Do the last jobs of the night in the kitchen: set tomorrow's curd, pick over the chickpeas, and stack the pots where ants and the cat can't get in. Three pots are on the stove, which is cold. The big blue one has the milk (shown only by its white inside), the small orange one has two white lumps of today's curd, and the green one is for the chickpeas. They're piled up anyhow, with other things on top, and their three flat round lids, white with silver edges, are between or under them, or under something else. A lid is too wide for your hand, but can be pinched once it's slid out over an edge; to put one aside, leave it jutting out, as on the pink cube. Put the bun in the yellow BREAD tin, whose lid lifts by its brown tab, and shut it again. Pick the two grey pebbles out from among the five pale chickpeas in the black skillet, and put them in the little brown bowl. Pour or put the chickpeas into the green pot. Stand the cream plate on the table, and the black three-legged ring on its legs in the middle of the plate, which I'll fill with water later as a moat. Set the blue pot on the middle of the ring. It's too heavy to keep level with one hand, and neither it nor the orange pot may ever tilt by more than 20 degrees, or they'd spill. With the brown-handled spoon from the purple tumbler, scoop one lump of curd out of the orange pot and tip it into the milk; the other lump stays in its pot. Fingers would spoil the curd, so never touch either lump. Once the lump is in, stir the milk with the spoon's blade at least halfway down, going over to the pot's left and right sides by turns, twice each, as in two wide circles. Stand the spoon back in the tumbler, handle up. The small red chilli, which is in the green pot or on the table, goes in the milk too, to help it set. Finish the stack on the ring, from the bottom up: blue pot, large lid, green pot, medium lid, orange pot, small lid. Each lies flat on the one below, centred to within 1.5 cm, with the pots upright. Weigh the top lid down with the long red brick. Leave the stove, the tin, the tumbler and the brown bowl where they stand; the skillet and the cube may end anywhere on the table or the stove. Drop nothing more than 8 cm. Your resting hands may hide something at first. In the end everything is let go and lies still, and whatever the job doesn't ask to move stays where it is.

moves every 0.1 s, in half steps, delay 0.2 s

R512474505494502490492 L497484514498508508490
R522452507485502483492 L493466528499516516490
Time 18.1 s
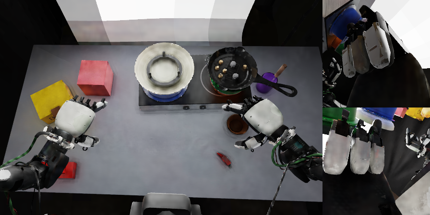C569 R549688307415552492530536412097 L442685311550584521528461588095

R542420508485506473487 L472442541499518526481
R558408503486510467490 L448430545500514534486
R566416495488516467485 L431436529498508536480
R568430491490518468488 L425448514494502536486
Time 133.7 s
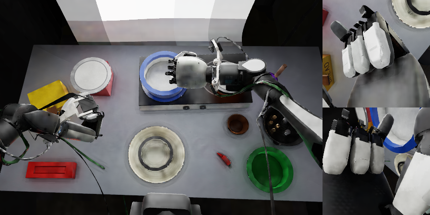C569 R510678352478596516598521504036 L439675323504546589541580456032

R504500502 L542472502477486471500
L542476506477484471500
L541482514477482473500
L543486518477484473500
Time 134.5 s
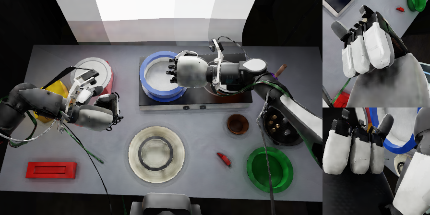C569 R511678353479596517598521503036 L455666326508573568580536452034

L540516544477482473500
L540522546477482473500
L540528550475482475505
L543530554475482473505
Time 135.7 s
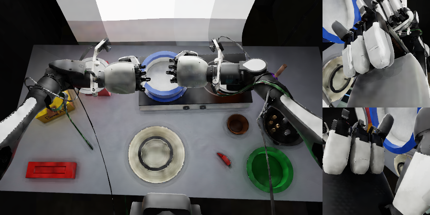C569 R511678353479596517598521503036 L473675349528588539595478479036

L512508509494498494500
L510508510494496494500
L511508512494496494500
L511508512494496494500
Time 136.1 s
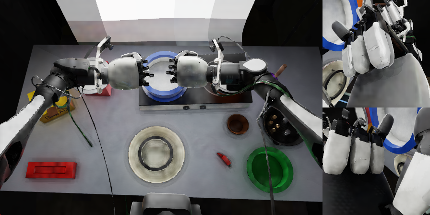C569 R511678353479596517598521503036 L475677351531588536595474483036

L511508513494496492500
L510508510496498494500
L506506506
L504502502
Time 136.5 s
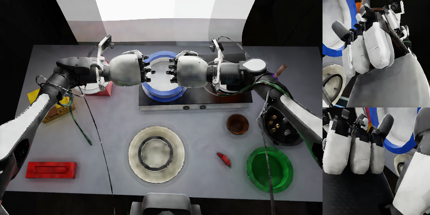C569 R511678353479596517598521503036 L476678353534588534594469487036

hold
hold
hold
R500526500 L504524500
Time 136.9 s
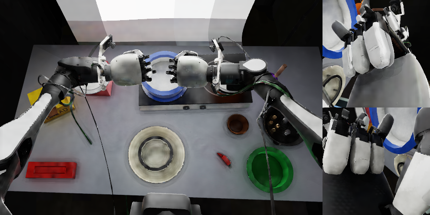C569 R511678353479596517598521503036 L477678353534588533594468487036

R498548500 L504544498
R500542498 L504540496
R494538494 L506536496
R494532496 L506532500
R498534498 L504536500
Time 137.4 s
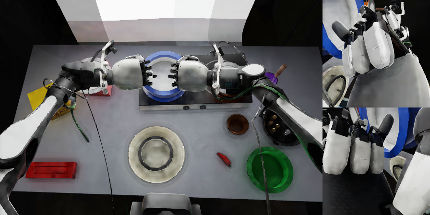C569 R512685353479596517598521503036 L477685353534588533594468487036

R498526498 L502528496
R496512498500498500462 L504514498498500500461
R496502498500498500462 L502502500500500500461
R498500500500500500478 L500500502500500500478
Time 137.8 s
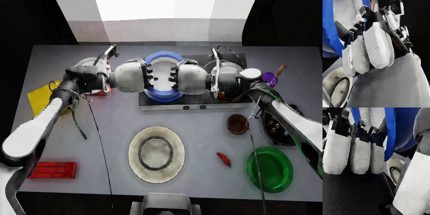C569 R512690353480596517598520503024 L478690353534588532594468487025

R498500500
hold
hold
hold
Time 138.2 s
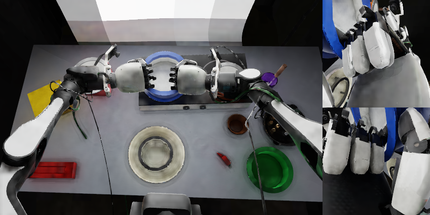C569 R512690352479596517598521503003 L478690353535588532594468487004

R500490502 L500490500
R500480502 L500480500
R498470500 L496472500
R502466502 L498466502
R504472506 L500470504
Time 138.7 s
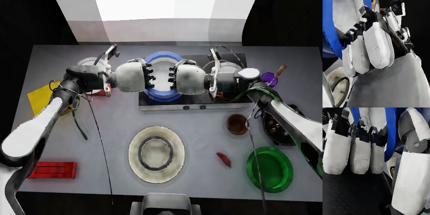C569 R512690352480597516598519503003 L477690353533589531595470488004

R502482504 L500478504
R502488502 L500486502
R502490502 L500488504
R502488504 L500486504
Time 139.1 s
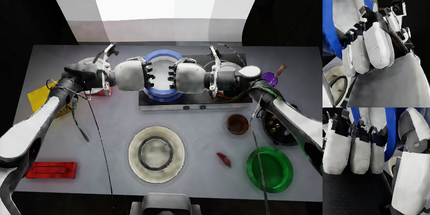C569 R511687352481597516598519503003 L477687352532589531595470488004

R502490504 L502488502
R500490502 L502490502
R500494502 L502492502
R500496502 L502494500
L500496500
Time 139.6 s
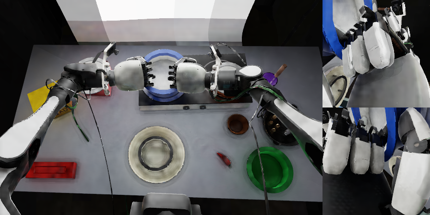C569 R511686352480597516598520503003 L477686353533589531594470487004

hold
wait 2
R499500478 L497498478
R496500454 L494498456
R493502432 L489500432
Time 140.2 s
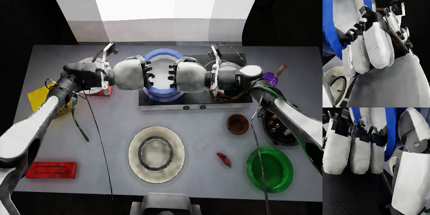C569 R511685351479596517598520503003 L477685352533588533594469488004

R492502422 L486502421
R495502442 L489502440
R495502442 L489502438
R493500432 L491500432
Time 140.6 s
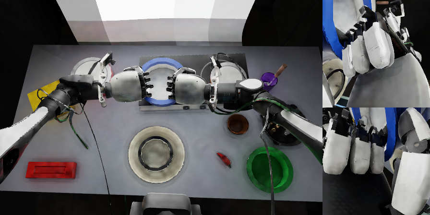C569 R510685339479596517598521503003 L476685340534589532594469488004

R497502444 L491504440
R497506442 L491506438
R493506432 L489506430
R495508442 L489508440
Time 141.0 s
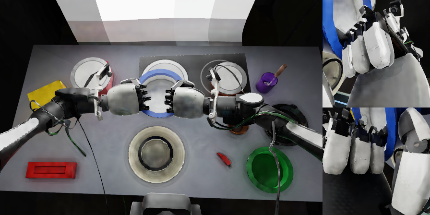C569 R508685330479596518598521504003 L474685331534588534594468488004

R495510442 L489510438
R493512434 L491512432
R497514444 L491514440
R497516442 L491516438
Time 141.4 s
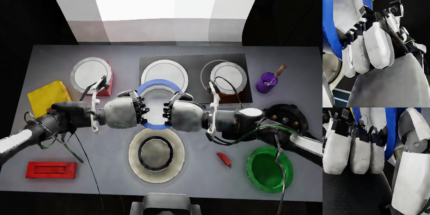C569 R506686318479596519598521504003 L472686319534588534594468488004

R493518434 L491518432
R495518442 L491518440
R495520440494500498500 L491520436
R493520434 L491520430
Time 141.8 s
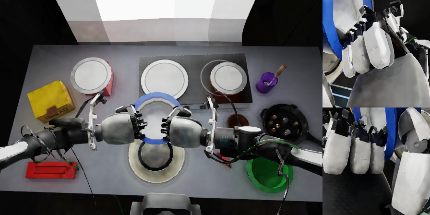C569 R505688307479596517598521503003 L471689308534589532594468489004

R495520442 L491520440
R495522438492500500500 L491522436494502500500
R495520436 L493520432
R495520446 L491518444
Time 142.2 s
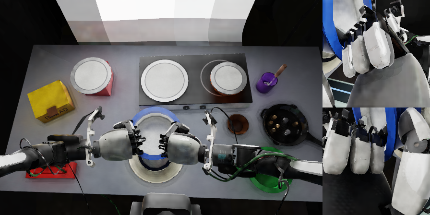C569 R504690299479596519598521504003 L470691300534587535594468488004

R498522460494500498500 L494520458494502502500
R499518474 L497516470
R499524476 L497524474
R499530478 L497528478
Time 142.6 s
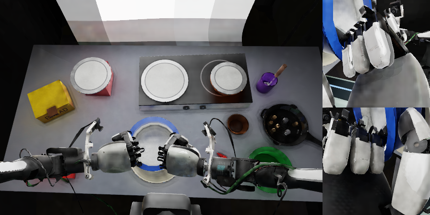C569 R503693291478596519598521503003 L469693292534588534594468489004

R501530488 L499530484
R502530494 L499530488
R502520496498498500540 L502520490498504500540
R502512494498498500540 L502510490500504500540
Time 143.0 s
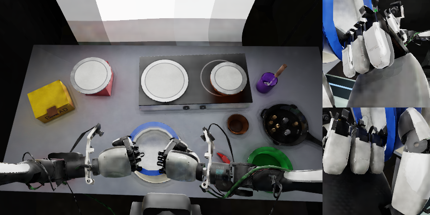C569 R502698289479596518598521503003 L468698290533588533594468490004

R500506494500498500533 L500508490500504502531
R498504490498498500521 L497514488496504504520
R498506490498498498513 L497514488496504504512
R498506490498498498509 L498512490498504504508
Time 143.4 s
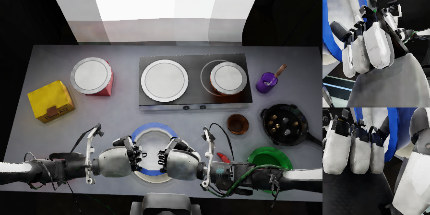C569 R503698290478596518598522502032 L469698290535587534594467489032

R498506490498498498507 L500508490498502502506
R500504494498498500506 L500506494498502500505
R500502496498500500505 L500504494
L500502498
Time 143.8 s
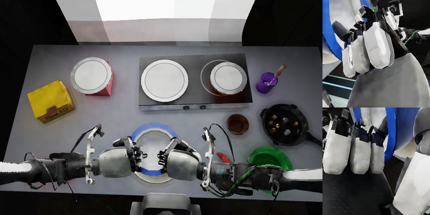C569 R503699290479596517598521503036 L468698290534588534594468488036

R498474500 L500476498
R498446500 L500448500
R500428504 L498430502
R504428506 L498424506
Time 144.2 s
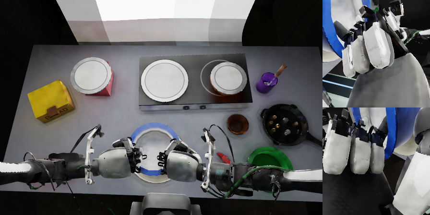C569 R503697288480597515598520502036 L468697289534589532594468488037

R506456504 L496452504
R506482504 L496478504
R506498502 L498494502
hold
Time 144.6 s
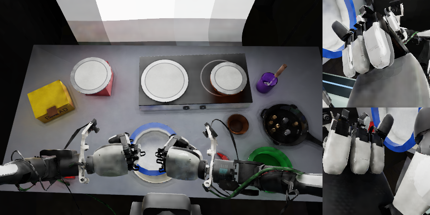C569 R503686289479596517598521502036 L468686290534588533594468488037

hold
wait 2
R507494528504508494500 L511492525502510498493
R517486553506514490500 L520484551502520494493
R523478567505520488491 L522476579508522496479
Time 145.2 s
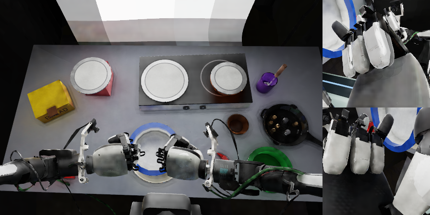C569 R504686290481597517598519502036 L469686289536589529593467485037

R529474571505522486491 L522476583510520500480
R533474568505524486495 L526476581510520500488
R522482547504516492500 L519484555508512500500
R524480539498516492488 L521488555508508504493
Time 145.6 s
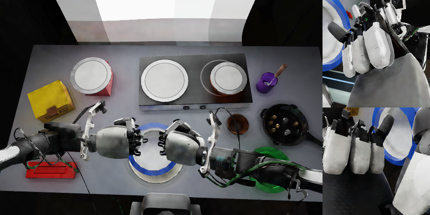C569 R508681303492597524599510489033 L473682303541588525590466471017

R532474544498518490488 L525490559504508510493
R537464554500522490492 L532484577508508510495
R528472543500518492500 L523486561508504506500
R530474533496518492490 L523496559506502508500
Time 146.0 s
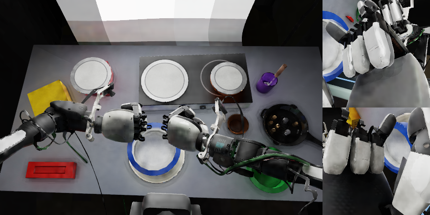C569 R512678309500597522598505479022 L477680312538589525589471465011

R535470528494520492490 L525504563505500514500
R540462534494522490493 L532504577507498516500
R531468529498516492500 L529500557506498510500
R531478521494516494500 L529506555506496510500
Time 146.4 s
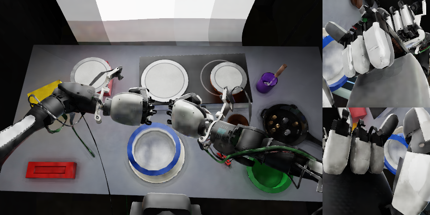C569 R518672315507598517594499467012 L480679324531591527591480464010

R537482514490518494500 L529516559503496512500
R541478516488520495500 L532520573505494514500
R529484513492516496500 L527516553504496510500
R529490513492516498500 L528518549502496510491
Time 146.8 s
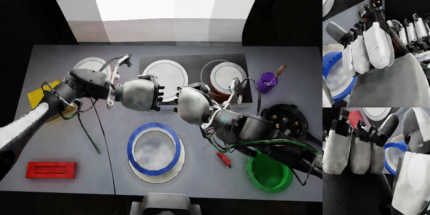C569 R526667319514599510589491455011 L485682337521593531594490467010

R533494512490518498500 L529524557503496512491
R539492514490522498500 L531528571505494514500
R529494511494516498500 L530520549502496510500
R537498514494522498500 L532520544500496510500
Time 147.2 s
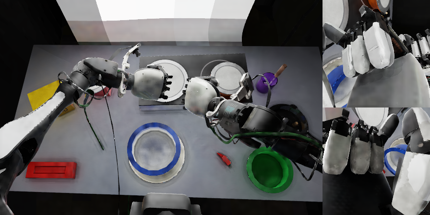C569 R532666321515599500582487445011 L489686348512593534596499471000

R549502520490532498500 L531524553500494510500
R558508531494538498500 L524516541502494508500
R556512535498540500500 L519506513
R550516542504538500500 L512500497
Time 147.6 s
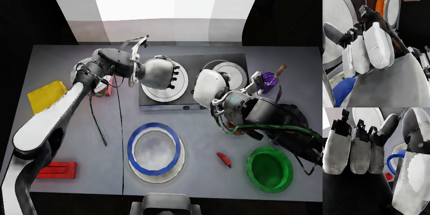C569 R539667323514599492572484432011 L492689356505594535597505474000

R548518544508536500500
R544518548512534501490
R538516546514530501490
R526510533512518499500
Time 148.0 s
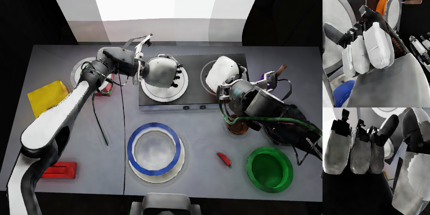C569 R549670331506599491547489412005 L494690357504594535597505474000

R515508529510512500500
R511510529510512504500
R511508527510512504500
R513506523508510502500
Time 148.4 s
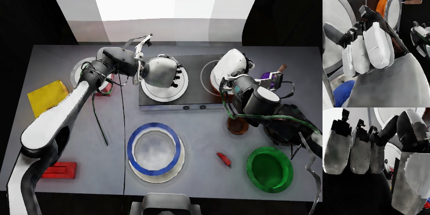C569 R553672336504600497536495407000 L494690357504594535597505474000

R509504516506506500500
R505504514504504502500
R505504514506504502500
R507504516506506502500
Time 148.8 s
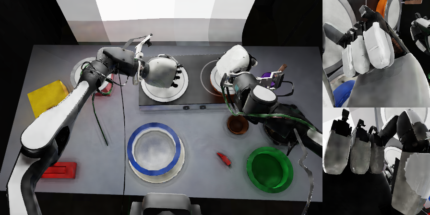C569 R555673340501600501530501405000 L494690357504594535597505474000

R505506516506504502500
R503504514506504504500
R504502508
R502500504
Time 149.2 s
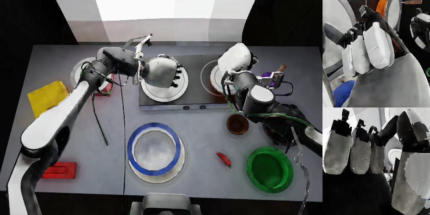C569 R556674343498600506526506404000 L494690357504594535597505474000

hold
hold
L500514500
L500528500
L502538500
